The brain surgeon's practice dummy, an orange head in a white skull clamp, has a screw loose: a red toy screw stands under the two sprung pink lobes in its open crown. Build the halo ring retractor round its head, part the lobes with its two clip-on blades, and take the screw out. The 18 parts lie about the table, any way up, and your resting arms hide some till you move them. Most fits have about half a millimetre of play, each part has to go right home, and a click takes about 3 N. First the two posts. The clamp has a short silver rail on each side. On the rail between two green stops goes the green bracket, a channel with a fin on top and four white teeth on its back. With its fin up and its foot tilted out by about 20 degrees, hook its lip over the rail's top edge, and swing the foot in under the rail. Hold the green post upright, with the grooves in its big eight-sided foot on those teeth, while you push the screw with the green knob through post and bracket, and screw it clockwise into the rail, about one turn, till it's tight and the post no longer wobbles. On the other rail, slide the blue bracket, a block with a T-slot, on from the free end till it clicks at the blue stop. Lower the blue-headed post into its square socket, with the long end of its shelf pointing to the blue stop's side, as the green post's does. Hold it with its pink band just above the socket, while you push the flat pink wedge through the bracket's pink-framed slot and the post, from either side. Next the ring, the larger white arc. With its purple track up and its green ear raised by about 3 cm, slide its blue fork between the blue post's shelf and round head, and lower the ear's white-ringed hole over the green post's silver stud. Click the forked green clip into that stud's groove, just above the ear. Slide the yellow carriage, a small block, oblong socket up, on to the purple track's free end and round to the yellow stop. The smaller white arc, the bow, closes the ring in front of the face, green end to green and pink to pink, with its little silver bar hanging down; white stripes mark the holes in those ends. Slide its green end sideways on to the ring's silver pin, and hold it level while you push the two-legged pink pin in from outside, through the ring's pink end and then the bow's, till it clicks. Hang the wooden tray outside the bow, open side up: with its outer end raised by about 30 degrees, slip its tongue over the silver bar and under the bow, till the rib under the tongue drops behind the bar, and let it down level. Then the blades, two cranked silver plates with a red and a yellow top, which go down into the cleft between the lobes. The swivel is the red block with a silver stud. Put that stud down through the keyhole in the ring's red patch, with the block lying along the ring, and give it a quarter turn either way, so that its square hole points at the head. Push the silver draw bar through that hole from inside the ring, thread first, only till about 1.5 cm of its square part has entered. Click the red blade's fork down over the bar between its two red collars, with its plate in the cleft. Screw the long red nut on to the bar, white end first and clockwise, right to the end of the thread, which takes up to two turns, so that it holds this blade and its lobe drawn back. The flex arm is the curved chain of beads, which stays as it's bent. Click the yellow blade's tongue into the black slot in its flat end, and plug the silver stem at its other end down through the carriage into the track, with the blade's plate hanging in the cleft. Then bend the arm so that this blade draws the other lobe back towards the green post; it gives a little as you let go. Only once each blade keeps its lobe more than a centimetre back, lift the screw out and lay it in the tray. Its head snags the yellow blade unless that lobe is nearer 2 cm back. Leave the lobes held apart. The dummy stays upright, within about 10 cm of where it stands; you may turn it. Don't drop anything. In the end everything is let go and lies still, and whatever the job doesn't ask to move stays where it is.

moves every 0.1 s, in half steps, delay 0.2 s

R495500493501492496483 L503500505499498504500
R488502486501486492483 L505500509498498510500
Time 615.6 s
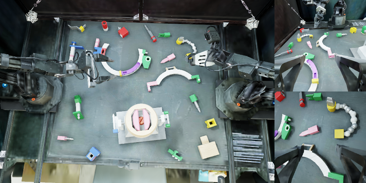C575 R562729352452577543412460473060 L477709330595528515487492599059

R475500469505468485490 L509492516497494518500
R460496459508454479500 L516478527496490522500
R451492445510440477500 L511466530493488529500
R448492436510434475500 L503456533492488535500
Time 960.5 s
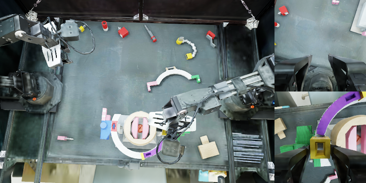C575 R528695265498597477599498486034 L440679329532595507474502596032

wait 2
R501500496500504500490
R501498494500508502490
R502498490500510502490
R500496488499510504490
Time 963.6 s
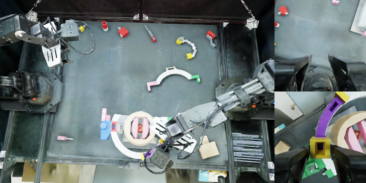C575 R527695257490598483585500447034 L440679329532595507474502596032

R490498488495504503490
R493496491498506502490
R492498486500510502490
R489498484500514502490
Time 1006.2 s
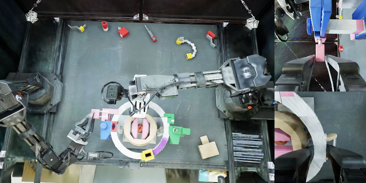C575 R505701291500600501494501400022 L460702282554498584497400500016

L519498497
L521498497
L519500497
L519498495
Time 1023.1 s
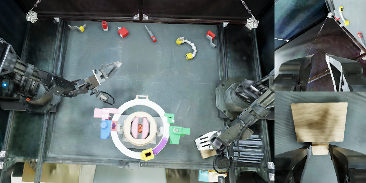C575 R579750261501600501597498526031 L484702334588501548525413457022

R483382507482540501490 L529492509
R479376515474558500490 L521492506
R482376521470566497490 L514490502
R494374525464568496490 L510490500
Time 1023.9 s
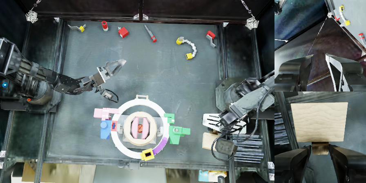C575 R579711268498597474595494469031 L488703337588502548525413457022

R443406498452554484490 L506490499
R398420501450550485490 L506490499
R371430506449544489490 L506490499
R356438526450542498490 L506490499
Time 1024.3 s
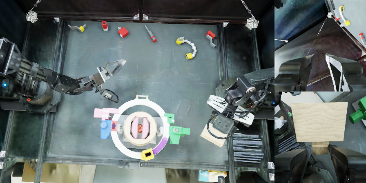C575 R574696270493588454581478445031 L488703337588502548525413457022

R355440542451540502490 L506490499
R363450552448540505490 L504494501
R369462555446538505490 L502496500
R375480554440536506490
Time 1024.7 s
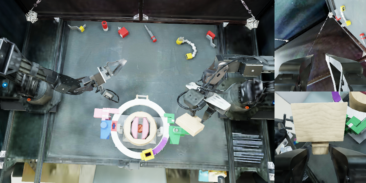C575 R549687276480570431562455436031 L489702336588501548524413458022

R380490551436536505490
R383500569438544508490
R388506586438548508490
R397514606444554509490
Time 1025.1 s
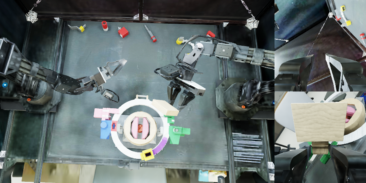C575 R531686284464546419552437442031 L489702336588501548524413458022

R405518620448556509490
R419526632454558508490
R431530640458558507490
R449532635466554506490
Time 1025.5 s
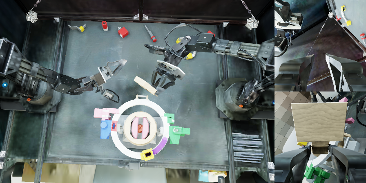C575 R512690304434515426536420451031 L489702336588501548524413458022

R462534625473550505490
R478526594481538505490
R486516569487526504490
R494506537493514503490
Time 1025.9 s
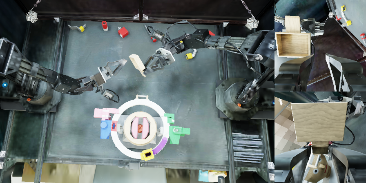C575 R505697324415503447524413457031 L489702336588501548524413458022

R497500518498508502490
R501496508
R501494506
R501492504
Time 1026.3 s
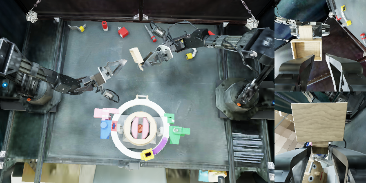C575 R504698328413502452522412458031 L489702336588501548524413458022

R501492504
R501492504
R502492502
R502492502
R502492502
R501492504
R502492502
R502494502
R502494502
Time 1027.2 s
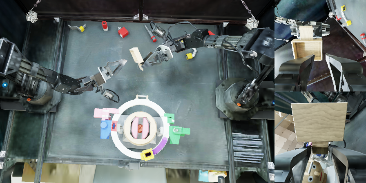C575 R504698328412502452521412458031 L489702336588501548524413458022

R502492502
R502492502
R502494502
R502492502
R502494502
R502494502
R502494502
R502494502
R502494502
R502494502
R500494502
R502494502 L513504508500500498500
R500494502 L524508516501502496500
R500494500 L531508521
R500494500 L529508519501502496500
R500494500 L522508512
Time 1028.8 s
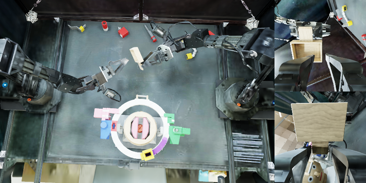C575 R504698329412501452521412458031 L492702339588499548522412457022

R500494500 L519504509
R500494500 L519500507
R500494500 L517500507
R500494500 L517504509
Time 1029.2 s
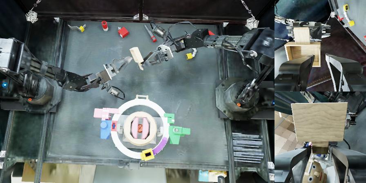C575 R504698329412501452521412458031 L496703340588498547521412457022

R500494500 L517502509
R500494500 L516502511
R500494500 L513502506
R500494500 L508502503
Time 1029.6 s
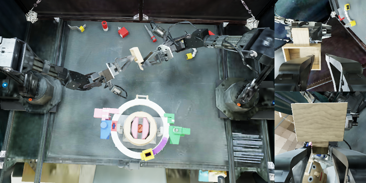C575 R504698329412501452521412458031 L498703341588498547520412457022

R500494500 L504502501
R500494500 L504504499
R500494500 L502504500
R500494500
R500496500
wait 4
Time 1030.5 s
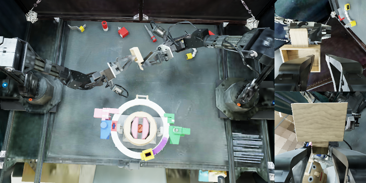C575 R504698329412501452522412458031 L499703342588498547521412457022

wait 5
L500500500500500500478
L500500502500500500478
L500500502500500500490
hold
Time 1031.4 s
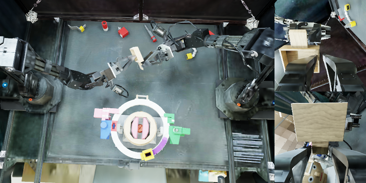C575 R504698329412501453522412458031 L499703342588498547520412457006

hold
L498504502
L498504502
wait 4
R500498500500500502514
R500498500500500502513
R500498500500498502511
R500504500
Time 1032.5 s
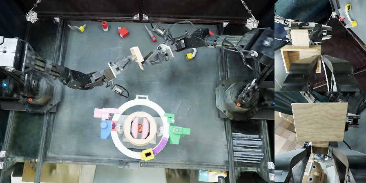C575 R504698329412501453522412458037 L499703342588497547520412457003

R500506500
R498506500
R498506500
R498506500
R500508500
R500508500
R498506500
R498506500
R498506500
R500508502
R500508502
R500508500
R500508500
R498506500
R500508500
R500508500
R500508500
R500508500
R500508500
R500506500
R500506500
R500504500
R500504500
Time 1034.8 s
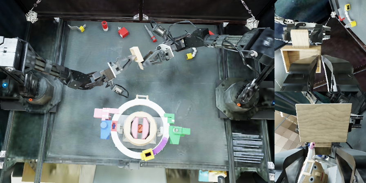C575 R504697329412500452523412458043 L499703342588498547520412457003

R500504500
R500504500
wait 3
R504504503
R506504503
R513502506
R522502512
R541502523
R558502528
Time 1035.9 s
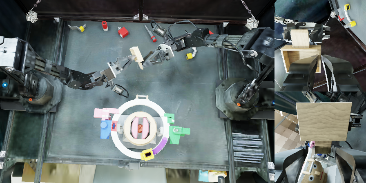C575 R505697330413500451523412458043 L499703342588498547521412457003

R554498527
R545496520
R528496505
R516496499
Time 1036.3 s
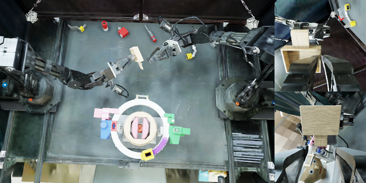C575 R513698335412500452523412458043 L499703342588498547521412457003

R509496495
R507498495
R507498497
R507498497
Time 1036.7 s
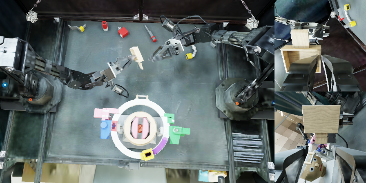C575 R514698335413500451523412458043 L499703342588498547521412457003

R507498497
R507498497
R507498497
R504498499
R504498499
R504498499
R504498499
R504498499
R504496499
R502498498
hold
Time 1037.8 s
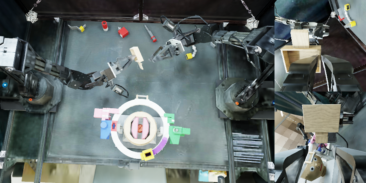C575 R514698335412500452523412458043 L499703342588498547521412457003

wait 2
R507494485501494496500
R509490471503488494500
R520484441508474487500
R527482413514462480500
R542482394521452471500
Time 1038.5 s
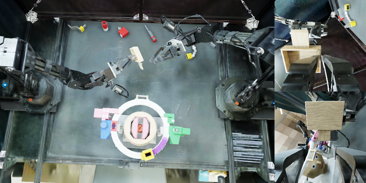C575 R516697332415503448523412458043 L499703342588498547521412457003

R556484388528446466500
R567490404537452460500 L505488509502492498497
R574494421544456459500 L509474518507486497497
R578498448550466458500 L517444531513470496497
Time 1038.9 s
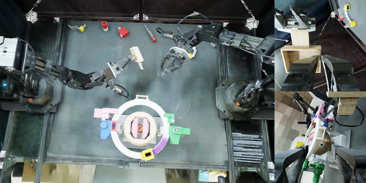C575 R526694313438528427517414452043 L499703343588498548522412457003

R581500467554474458500 L522424538515458496497
R578498493560488459500 L521418534507448505497
R575494511565496464500 L515422529500444512497
R570482532566506471500 L509440510486450522497
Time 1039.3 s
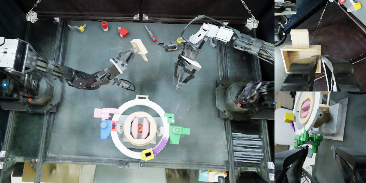C575 R542694306463564433505429430043 L501693350574494567534418455003

R565474548567512475500 L505456497477454529497
R559460561568522483500 L498470486470458533497
R555450568567528489500 L495474481469458537497
R545442567559530498500 L490490474467462541497
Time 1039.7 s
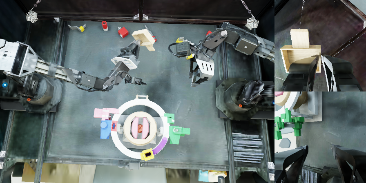C575 R553691311472588461492458410043 L502686352553509584558424472003

R538440565552530503500 L489498470466464543497
R524452551537522506500 L490510450461478548497
R514462537527516507500 L491516434455490549497
R500478522515510505500 L496518414451504548497
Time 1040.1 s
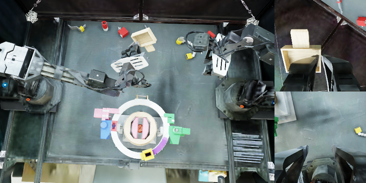C575 R563683321471596498475490404043 L499686348525537590582443501003

R492488511508506501500 L498516406450512546497
R485494506 L499512398450520544497
R485496504 L502508395451526540497
R485496504 L503508399454530533497
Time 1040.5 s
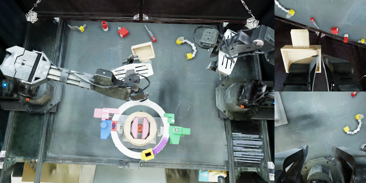C575 R566679324470595508470499405043 L496691334508566575596476511003

R485496504 L502506403459530525497
R485496504 L504506432473522514497
R485496504 L504506454485514506497
R485496504 L506502475494506499497
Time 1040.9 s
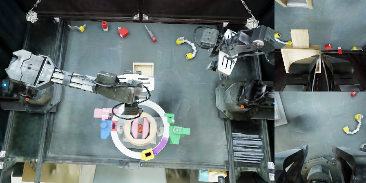C575 R566679324470595509470499405043 L495694317500585553600501499003

R485496504 L507500483496506497497
R486498502 L506496489
R491500503 L507492493
R496502501 L505492495
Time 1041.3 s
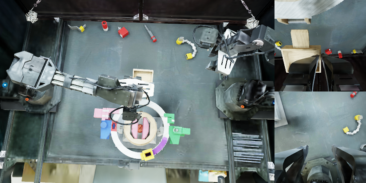C575 R565679325469595509469499405043 L495696314500586551600502497003

L505492495
L505492495
L505492495
L505492495
L505492495
L505492495
L505492497
L503492496
L503492496
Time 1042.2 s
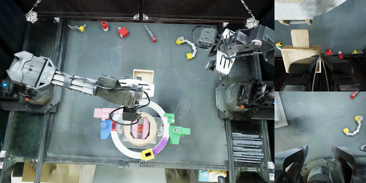C575 R564679325469595509469499405043 L495696314501586551600502496003

L500492498
L500492498
L500490498
L500492498
L500492498
L500492498
L500492498
L500492498
L500492498
L500492500
L500492500
L500492500
L500492500
L500494498
L499498494501498496497
L499500492
L499502492
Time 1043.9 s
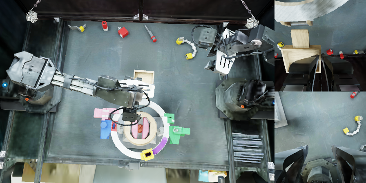C575 R564679325469595509469499405043 L496696313502586551600501495003

L497504491
L497504495
L497506493
L497504493
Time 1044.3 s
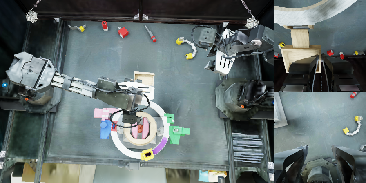C575 R564679325469595509469499405043 L496696311503586551600500495003

L499504496
L498504498
hold
hold
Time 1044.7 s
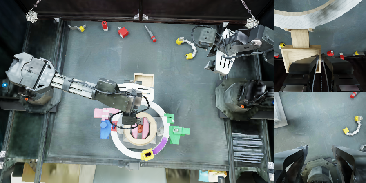C575 R564679325469595509469499405043 L496697310503586551600500495003

L498504502
L498504502
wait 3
L498504500
L499504496500498498497
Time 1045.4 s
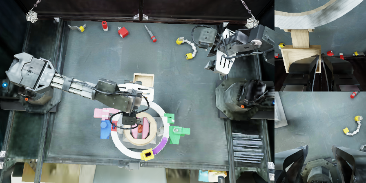C575 R564679325469595509469499405043 L495697310503586551600500495003

L499506494
L499506494
L499506492
L500504490
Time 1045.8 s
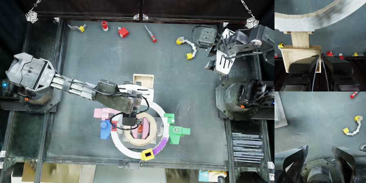C575 R564679325469595509469499405043 L495698310503586551600499496003

L500506488
L500508486
L500510486
L500512488
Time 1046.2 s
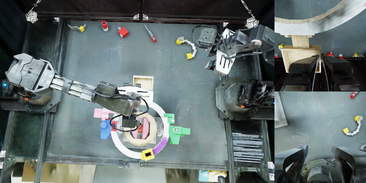C575 R564679325469595509469499405043 L495699308503586551600498496003

L500514488
L500514488
L500514490
L500514490
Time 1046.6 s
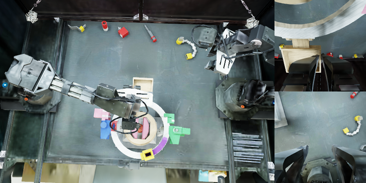C575 R564679325469595509469499405043 L495699306504586551600498496003

L500514490
L500514488
L499512492
L501510494
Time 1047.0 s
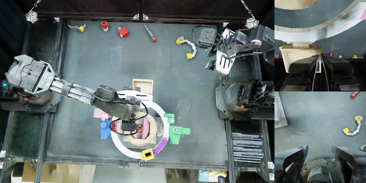C575 R564679325469595509469499405043 L495700305504586551600498496003

L501510494
L501508494
L501508496
L500508498
L502508498
L500506498
L500508498
L500508498
L500508498
L500508498
L500508498
L500506498
hold
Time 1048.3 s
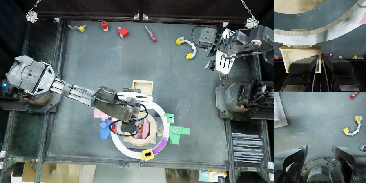C575 R564679325469595509469499405043 L495701304503586551600498496003

hold
hold
hold
L500500500
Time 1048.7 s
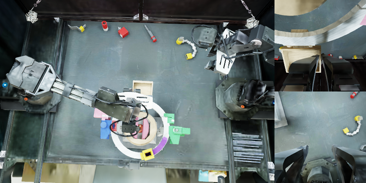C575 R564679325469595509469499405043 L495701304503586551600499496003

L500496500
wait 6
L502500502496502499497
L501504506492502501497
L501508508484502501497
L500510512478502500497
L498506512474500500497
L498502512472500499497
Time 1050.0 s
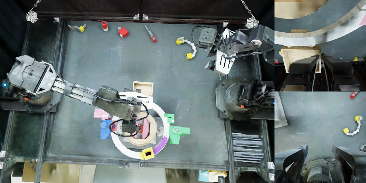C575 R564679325469595509469499405043 L495703304502588547600500495003

L498504510469498501497
L498504510469498501497
L497502508470500499497
L497502508470500499497
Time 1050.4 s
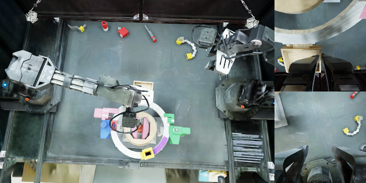C575 R564679325469595509469499405043 L495705305501596530600501495003

L497500506470498499497
L497500504470498499497
L497498506470498499497
L497498504470498499497
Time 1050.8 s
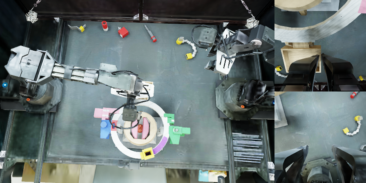C575 R564679325469595509469499405043 L495706305500599515600501495003

L497494504480498499497
L497494506488498498497
L497492504
L497492504
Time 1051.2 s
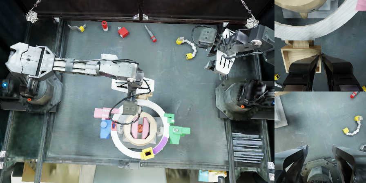C575 R564679325469595509469499405043 L495707305499600501600501496003

L497490504
L497490504
L497490504
L497490504
L497490504
L497494504
